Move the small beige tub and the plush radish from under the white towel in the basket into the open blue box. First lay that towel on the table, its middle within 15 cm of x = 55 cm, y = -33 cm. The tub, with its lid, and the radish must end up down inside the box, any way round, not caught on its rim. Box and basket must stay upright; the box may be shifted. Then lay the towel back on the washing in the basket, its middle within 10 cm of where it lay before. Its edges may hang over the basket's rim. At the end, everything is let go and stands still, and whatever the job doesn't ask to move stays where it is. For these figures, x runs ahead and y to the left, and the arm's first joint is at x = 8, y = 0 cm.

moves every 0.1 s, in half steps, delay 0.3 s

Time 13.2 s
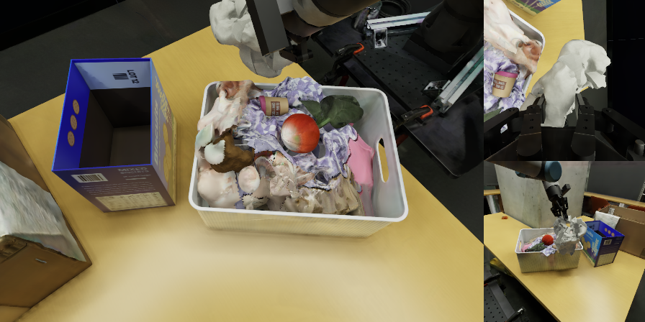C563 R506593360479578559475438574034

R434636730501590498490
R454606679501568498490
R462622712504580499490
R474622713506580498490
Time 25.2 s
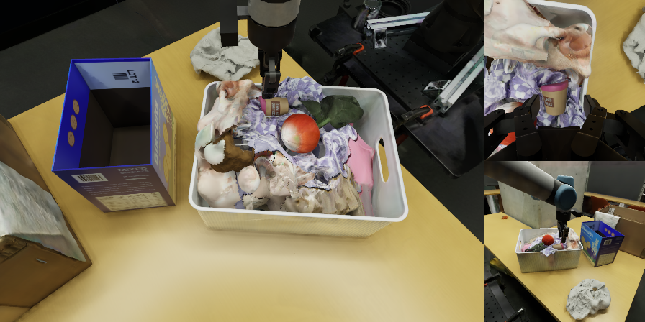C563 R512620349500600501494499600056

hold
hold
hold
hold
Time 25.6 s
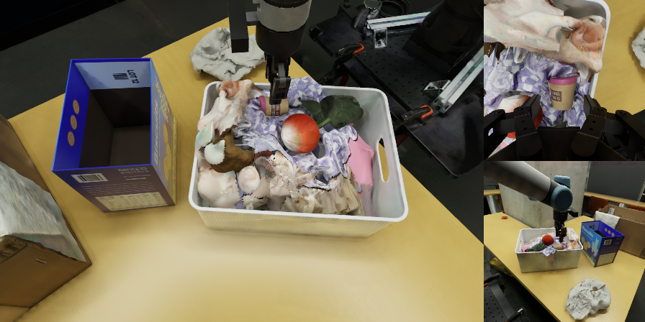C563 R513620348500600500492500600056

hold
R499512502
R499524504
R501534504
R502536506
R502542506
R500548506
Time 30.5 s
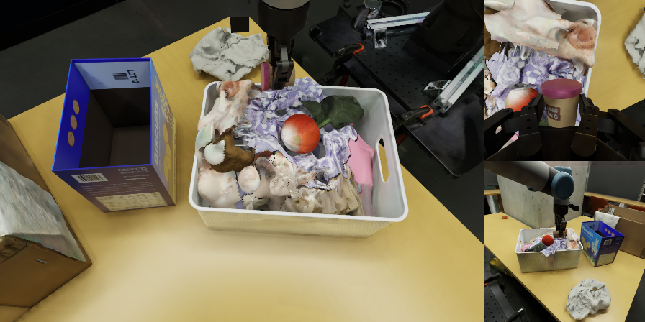C563 R514610349501600500493500600043

R498484499
R498486499
R498490499
R499494498
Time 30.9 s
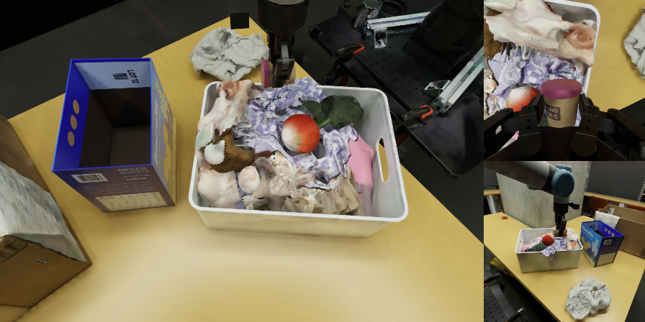C563 R514609349501600500493500600043

hold
hold
hold
hold
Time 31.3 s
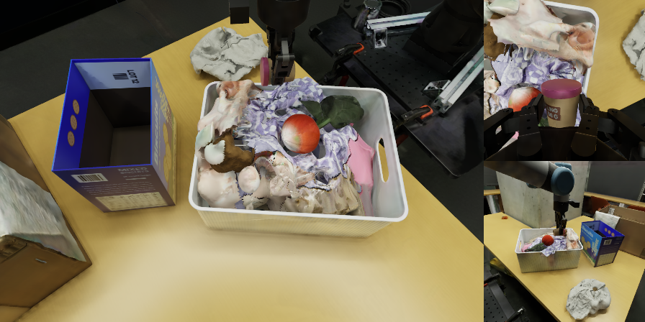C563 R513608349500600500493500600043

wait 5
R493500498
R471494492500498500490
R436484480501498502490
R395474467500496506490
R357464455498496509490
R325460445499496511490
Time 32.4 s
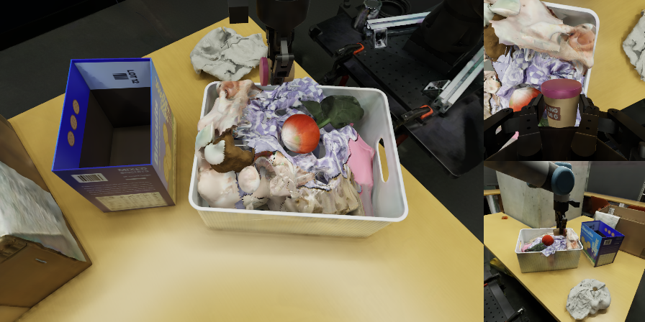C563 R512607348500600500493500600043

R302458437497496513490
R288460433497496513490
R284466432498494515490
R288474433498494515490
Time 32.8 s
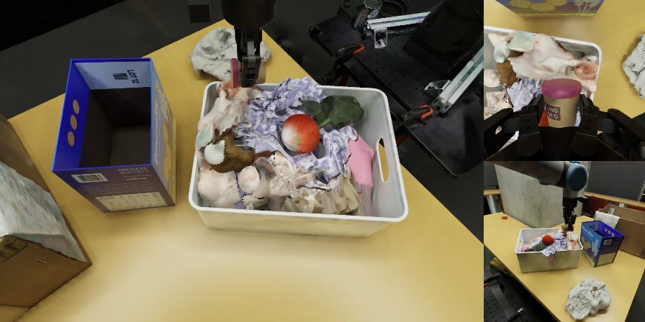C563 R494603342496600499491500600043

R299482436498494515490
R317492441498496515490
R340498449497496513490
R366504459497496511490
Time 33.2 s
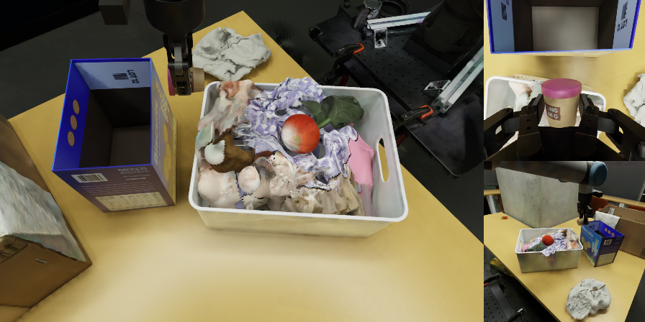C563 R472599335491600498489501599043

R395508467498496509490
R425508477498498507490
R453508486
R473506493
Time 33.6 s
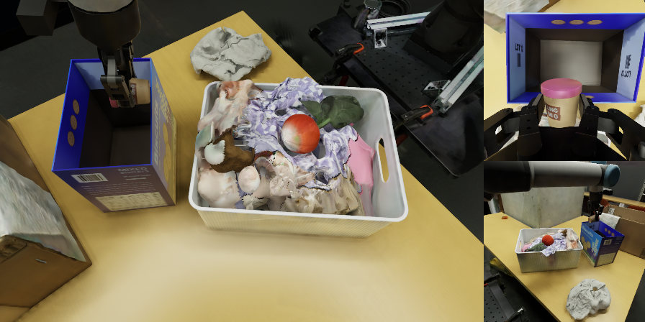C563 R450598328484599497487501599043

R484506496
R491506498
R496504501
hold
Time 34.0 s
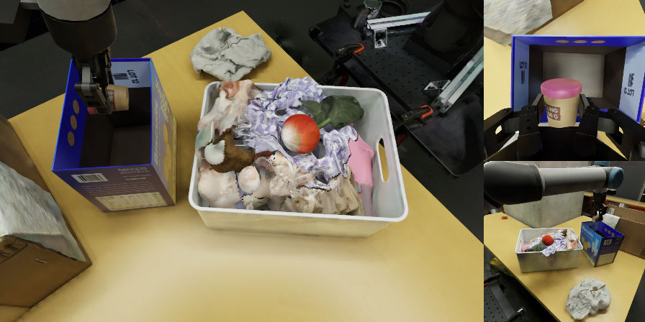C563 R444598326482598496487502599043

hold
hold
hold
R491580498500500494490
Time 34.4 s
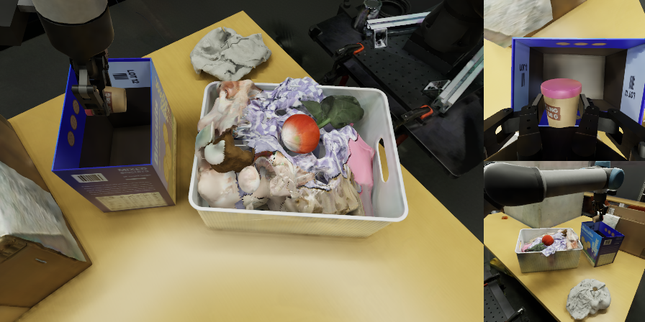C563 R444599326482598496487502599043

R479758493502502479490
R481752493502502479490
R486718494501502481490
R502818499501504473490
R506754500500502479490
R507704502501502483490
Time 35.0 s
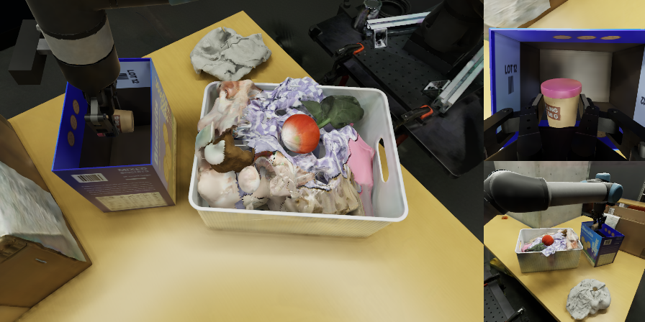C563 R442622325489599497487502599043

R518712505501502483490
R516650504501502487490
R512610505500502492490
R509568502
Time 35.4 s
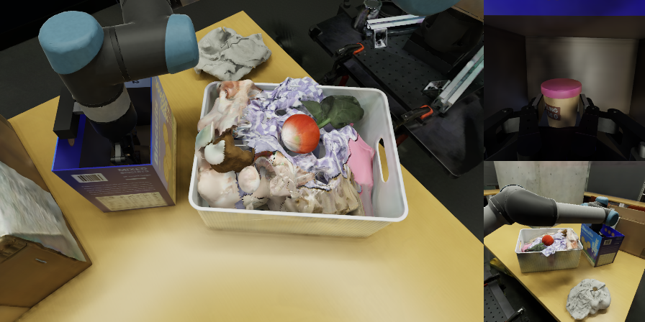C563 R442650325497600497488503599043

R505538503
R502520501
R502512501
R500506500
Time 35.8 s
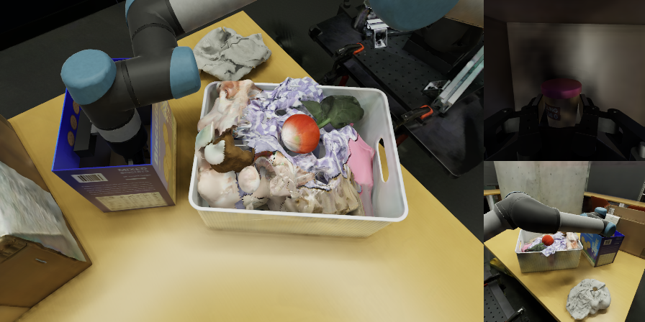C563 R443662326501600497489503599043

hold
hold
hold
hold
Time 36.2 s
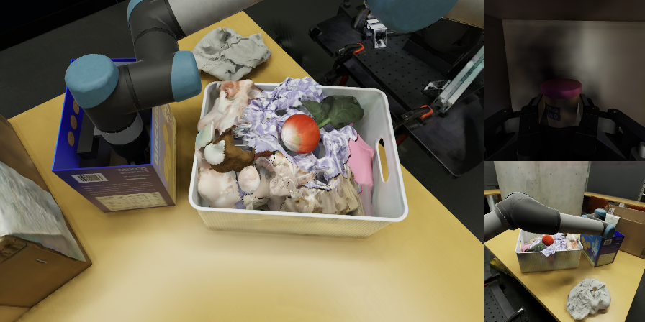C563 R444664326501600497489503599043

R500496500
R500496500
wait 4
R500496500500500500517
R500496500500500500517
R500496500500500500517
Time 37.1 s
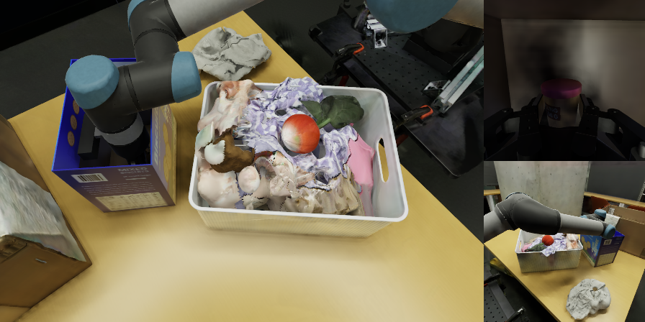C563 R444664326501600497489503599043

R500496500500500500517
R500496500500500500512
hold
hold
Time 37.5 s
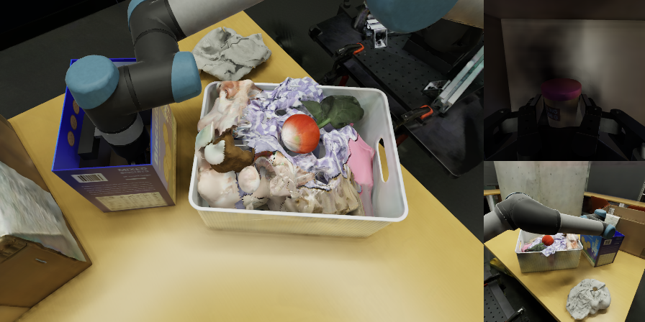C563 R444664326501600497489503599060

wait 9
R489424497500498506500
R480258495500498521500
R482262495500498521500
R486296496500498516500
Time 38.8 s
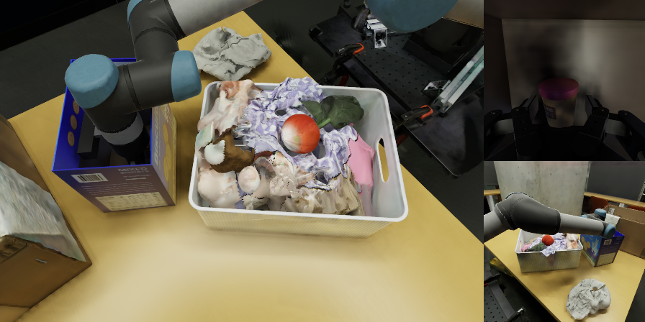C563 R444663326501600497489503599059

R502200499499496525500
R506264500499498519500
R517236501500498521500
R517304501500498516500
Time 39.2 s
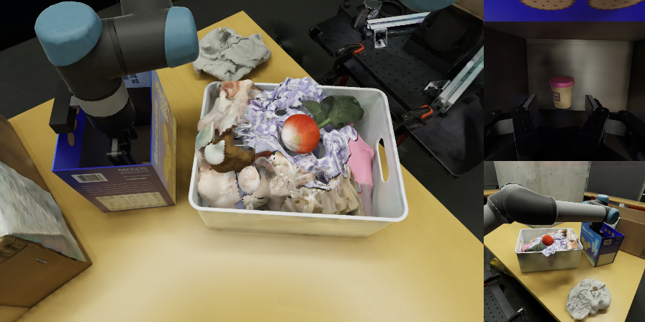C563 R441639326494600497488503599059

R515368500499498511500
R512424499500498506500
R508462498
R505482496
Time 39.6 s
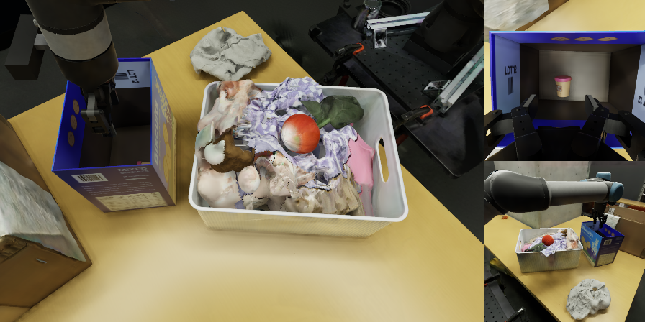C563 R442607326485599496487502599059

R503492497
R503496497
hold
hold
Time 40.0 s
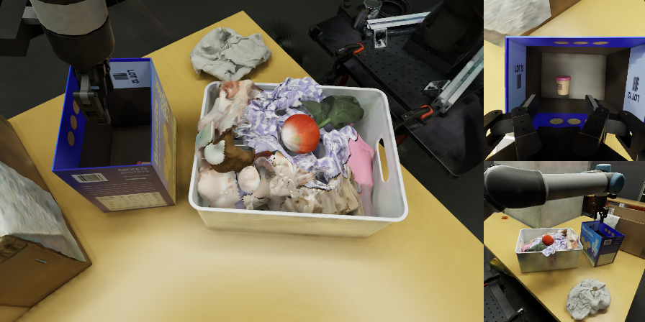C563 R443603326484599496487502599059

hold
R500504500
R500504500
R500504500
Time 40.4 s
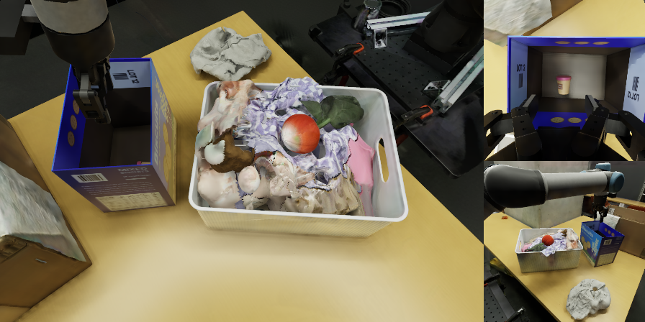C563 R443602326484599496487502599059

R500504500
R500504500
R500504500
R500504500
R503504497502496501500
R509504493502488501500
R514504490505480503500
R523502485508470506500
R530500479512462507500
R537500477515452508500
R546500473517444508500
R554500470519438509500
